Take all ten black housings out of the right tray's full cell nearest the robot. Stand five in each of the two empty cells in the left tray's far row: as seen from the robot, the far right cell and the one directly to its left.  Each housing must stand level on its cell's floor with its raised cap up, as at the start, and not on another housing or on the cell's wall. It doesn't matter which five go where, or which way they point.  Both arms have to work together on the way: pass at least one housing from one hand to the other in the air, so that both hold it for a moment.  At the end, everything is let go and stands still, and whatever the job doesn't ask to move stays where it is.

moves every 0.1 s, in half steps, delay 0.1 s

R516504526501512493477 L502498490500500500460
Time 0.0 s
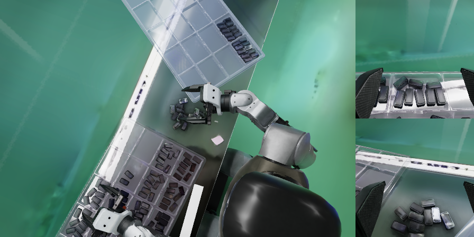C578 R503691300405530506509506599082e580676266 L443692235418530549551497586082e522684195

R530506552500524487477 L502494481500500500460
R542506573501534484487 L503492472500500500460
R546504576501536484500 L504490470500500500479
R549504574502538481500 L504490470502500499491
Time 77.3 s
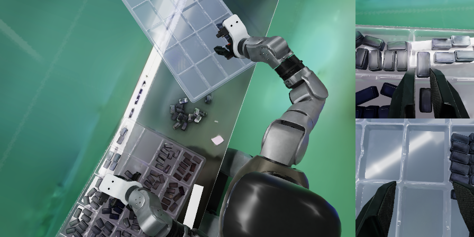C578 R538702355462578549582504557059e581657298 L453707248436569533545499589013e512682206

R549516520494512496500 L504498509
R554518522494514496500 L504498509
R540512515496508495500 L503498507
R534510513496508495500 L501498506
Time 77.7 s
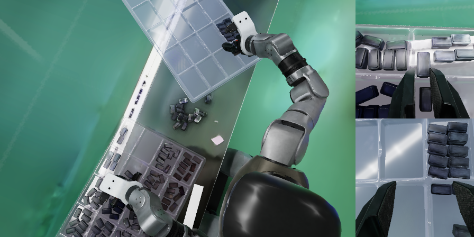C578 R544704358465580549586506551059e581656299 L454707248436570533546500589013e512682206

R531510510496506495500 L500496504
R533514509496506495500
R527510507496506495500
R526508508497506497500
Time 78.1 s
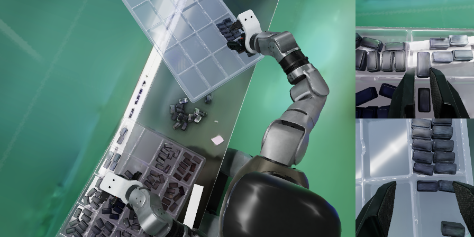C578 R549706360468582548588506548059e581656299 L454707249436569533546500589013e512682206

R523508507497504497500
R523508507498504496500
R523508507498504495500
R519506502
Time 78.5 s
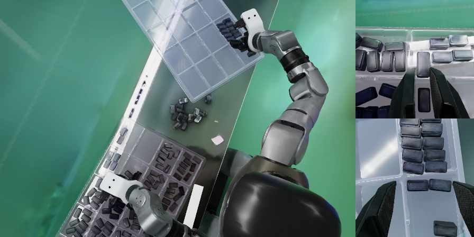C578 R551707361469582548589507545059e580655300 L454707249436569533546500589013e512682206

R515506500
R511502499
R509502500
R511504499
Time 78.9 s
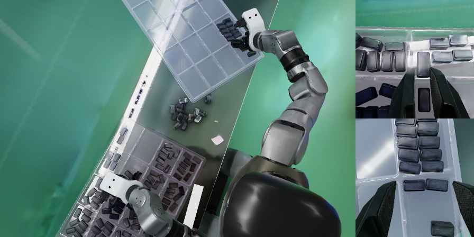C578 R552707362470583548590507544059e580655300 L454707249436569533546500589013e512682206

R509502500
R506502499
R504502500
hold
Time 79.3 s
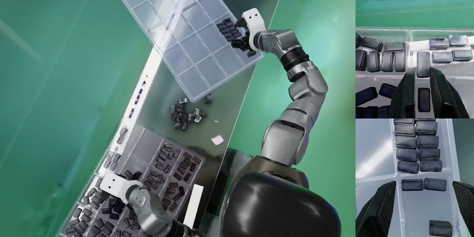C578 R553707362471583548589506544059e580655300 L454707249436569533546500589013e512682206

hold
hold
hold
R499508498 L495510502500494500490
R498516496 L489516505500490500490
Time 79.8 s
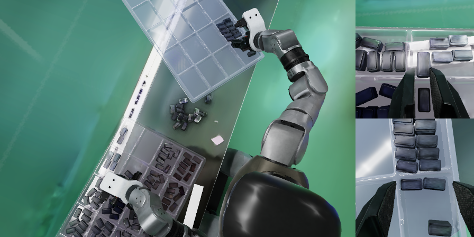C578 R553708362471583548590506544059e580655300 L454707249436569533546500589013e512682206

R500520496 L484520503500488500490
R500514496 L490514502500492500490
R499514498 L496512500
R499516498 L498514501
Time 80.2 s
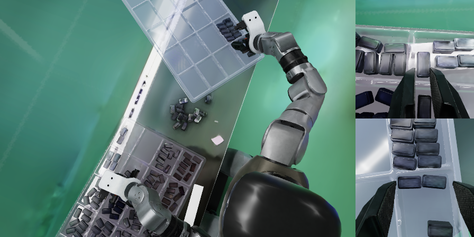C578 R553710361472583548590505544059e579656300 L452709249434569530542501591013e512682208

R499516498 L500514500
R500510496 L502518499
R498506496 L504520498
R498504496 L502518499
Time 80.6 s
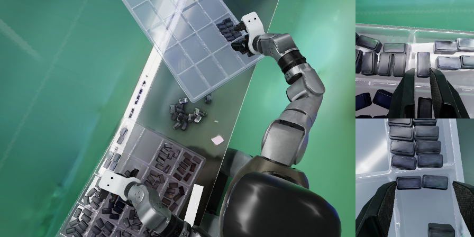C578 R553711361472583548590505544059e579656300 L451711250434569530541500591013e512682208

R498504496 L501512497
R498504496 L501508497
R498504496 L501504497
R500504496 L503506497
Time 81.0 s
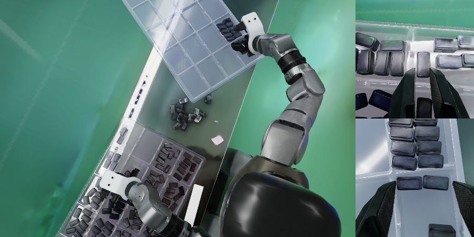C578 R553711361471583548590505544059e579657300 L451712250434569530541500591013e513682207

R501504497 L504506498
L502504499
hold
R504502498
hold
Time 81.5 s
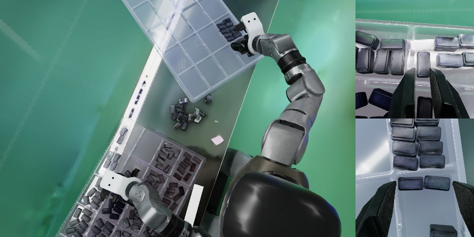C578 R553712361471583548589506544059e579657300 L452713250434569530541500591013e513682207

hold
R500502500500502500487 L502502499499500498514
R500500500500502500487 L502502499499500498507
R500500500500502500492 L500492500
R500500500500500500493 L499480498
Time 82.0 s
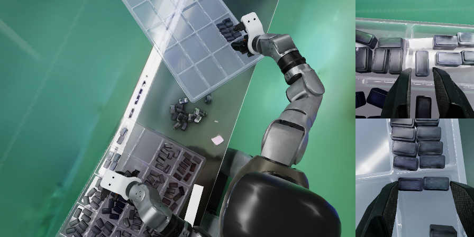C578 R553712361471583548589506544053e579657300 L452713250435570530542500591020e513682207

R498490501500500500494 L499460489501500502500
R498482501500500500494 L500442485504500505500
R494454501500500500504 L503444479508502507500
R488426503 L503456468507500510500
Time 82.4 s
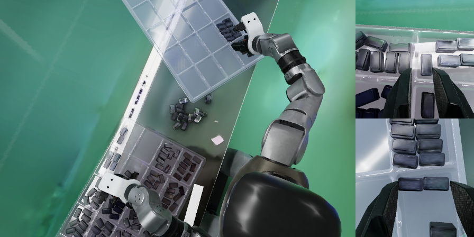C578 R554711360473585546590505543053e579656300 L452706247433568529541501591020e513682206

R456426500506494504500 L504468461507502510500
R429442495509490505500 L507470462509502511500
R417468487511488504500 L506472460509502511500
R414480484512486503500 L504470461509502511500
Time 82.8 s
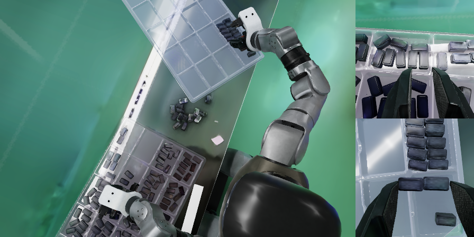C578 R548703359473584547589503546053e580654300 L453702240430564530541502591020e514683201

R415488482512486501500 L501470460508500512500
R414488480511486499500 L504468461510500513500
R417488476509488500500 L506472460510500513500
R419490471507486501500 L502468457508500514500
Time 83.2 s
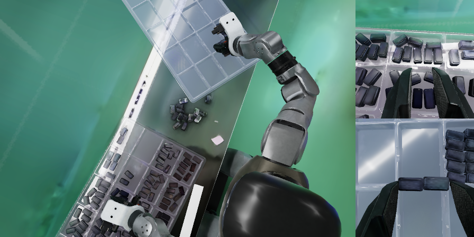C578 R535702355470582549585500552053e576659301 L454699232426559532541502591020e518683194

R420488468506486504500 L500474476507500510500
R420486468504486505500 L498484490506500504500
R418486465504486505500 L499492498
R419486462504486505500
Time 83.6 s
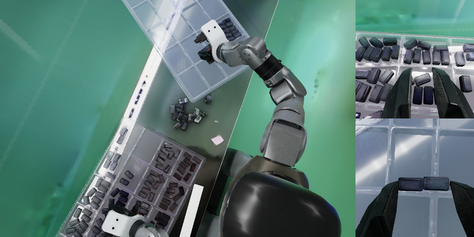C578 R522702350467581548581499558053e570663301 L454696228424555534541501591020e520683190

R423486461504486505500
R424486458504486505500
R425486455504486505500
R424486453504484505500
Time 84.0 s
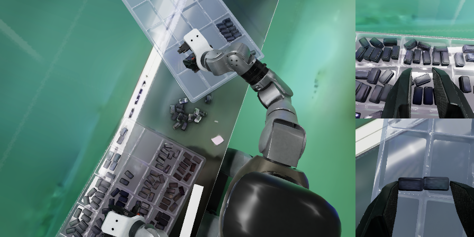C578 R510702342463581546577499564053e563666301 L454696228424555534541500591020e520683190

R427486452502484505500
R428486449502486505500
R429488445502486505500
R430486444502486505500
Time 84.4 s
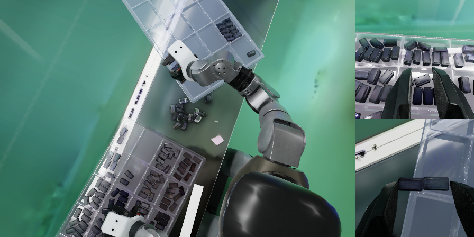C578 R499702334459581543571499570053e556669299 L454695228423554534541500591020e520683190

R432486443502486505500
R433486440502486505500
R436486437502484504500
R438486436502484504500
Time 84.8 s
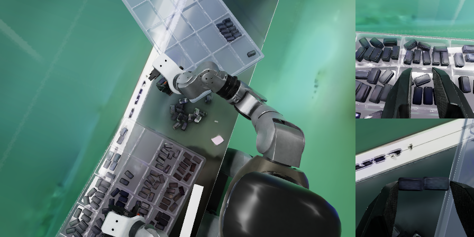C578 R489703324456581540566499575053e549672296 L454695228424554534541500591020e520683190

R440486435502486504500
R443488434500486504500
R445490433500486504500
R447490432502486504500
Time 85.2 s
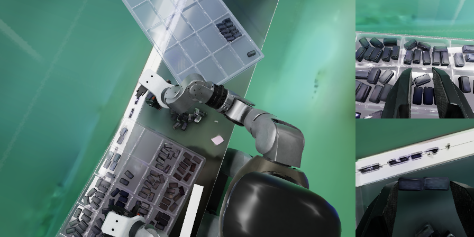C578 R480703312454581535559499581053e542673292 L454695228424555534541500591020e520683190

R449494431502488504500
R451496432501488502500 Le498498490
R453498431499488503500 Le498498490
R455498430495488504500
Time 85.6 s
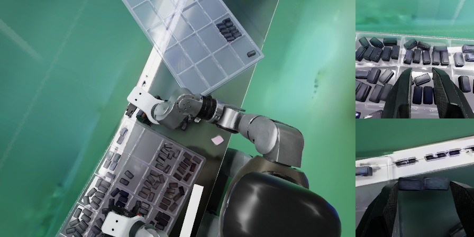C578 R472705298452583529552500585053e536675287 L454695227423554535541500591020e520683189

R459500435496490506500
R463498442496490506500
R466496450498490505500
R473492466499492507500
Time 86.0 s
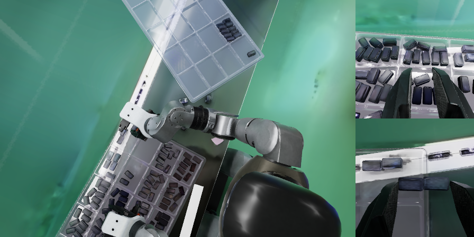C578 R468708288452584524548502588053e532675283 L454695228424554535541500591020e520683189

R476490471499494507500
R476488471499496507500
R478490471499496507500
R478488475499496507500
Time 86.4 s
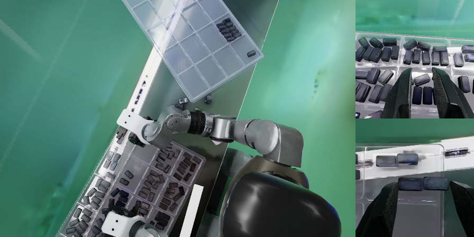C578 R467709285452585523546503589053e531675281 L454695228424555535541500591020e520683189

R477486478499494507500
R478486475499494507500
R478486475497494508500
R478486477497496508500
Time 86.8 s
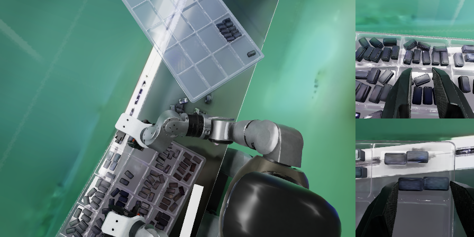C578 R466710282452585521545503589053e530675280 L454695228424555535541500591020e520683189

R479484483500496509500
R481480487502498508500
R482480490502498508500
R483480492502498508500
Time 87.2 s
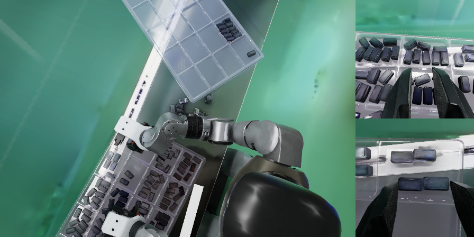C578 R466710280451585520544504590053e530675279 L454695228424555535541500591020e520683189

R483480492500498509500
R483480492500498509500
R487484495501498506500
R491488495
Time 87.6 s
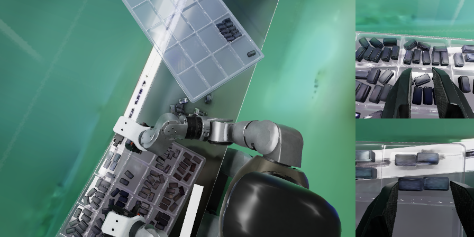C578 R464709280450584520544505590053e530675279 L454695228424555535541500591020e520683189

R497494497
hold
hold
hold
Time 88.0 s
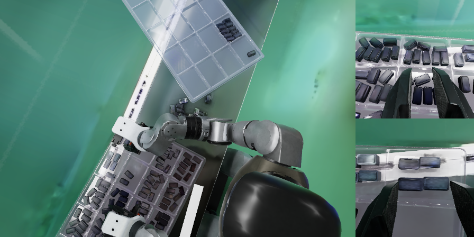C578 R463708280448583520543505590053e529674279 L454695228424555535541500591020e520683189

hold
R495508502
R492514506
R492518510
R496520511
R499520507
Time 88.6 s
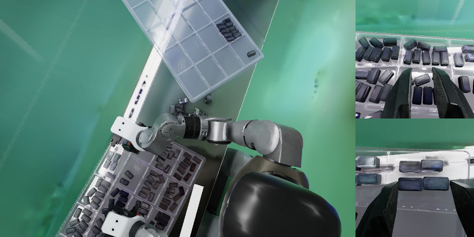C578 R462710280448583519542506590053e529674280 L454695228424555535541500591020e520683189

R501514506
R502514508
R503518507
R503516507
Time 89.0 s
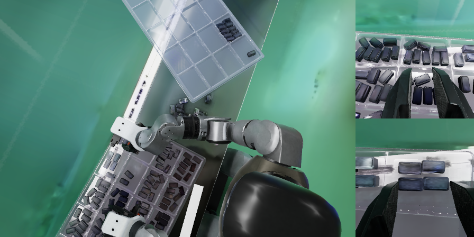C578 R461711280448583519542506590053e529674280 L454695228424555535541500591020e520683189

R502512505
R504510505
R505508506
R504506505
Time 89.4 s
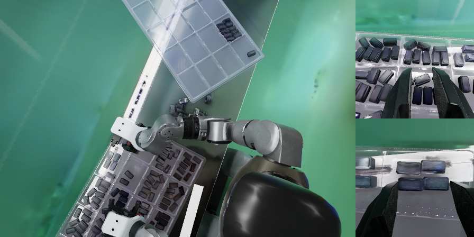C578 R461712280448583519542506590053e529674280 L454695228424555535541500591020e520683189

R504506505
R504506505
R503504503
hold
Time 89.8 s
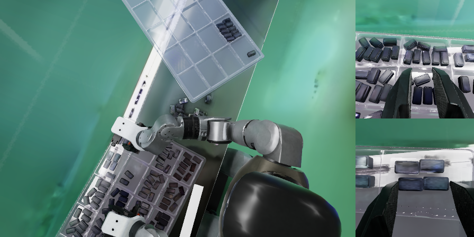C578 R462713281448583520543505590053e529674280 L454695228424555535541500591020e520683189

hold
hold
R500500500500500500514
R500500500500500500507
hold
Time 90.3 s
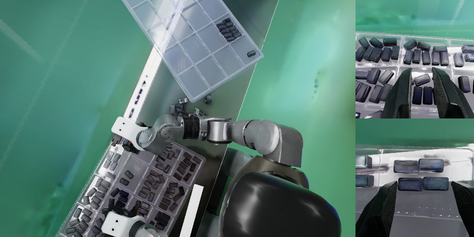C578 R462713281448583520543505590059e529674280 L454695228424555535541500591020e520683189

hold
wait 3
R500490500
R501482502
R499454503
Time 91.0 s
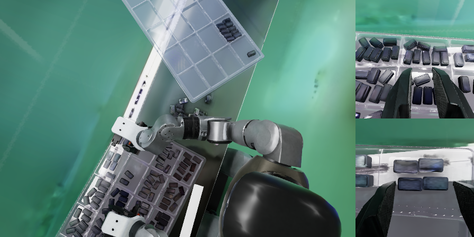C578 R462713281449583520543504590060e529674280 L454695228424555535541500591020e520683189

R498432501
R505436522499502503500
R515454542501506502500
R522474563503510503500
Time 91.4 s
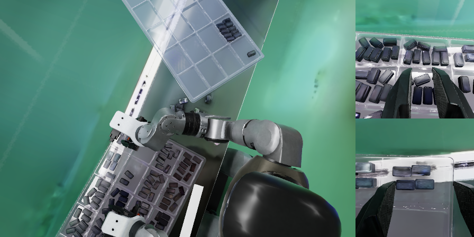C578 R463704284449583522545503589060e528673281 L454695228424555535541500591020e520683189

R525488565503510503500
R528496566503510503500
R528494566503510503500
R532494565503510503500
